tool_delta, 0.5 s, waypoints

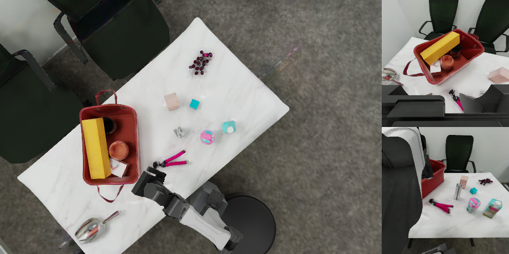R -182 1313 -144, -64 65 40, 52 -1 85, 72. Camera 1545, 0 100 6, 100 0 0

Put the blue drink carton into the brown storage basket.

R421680427458503536500
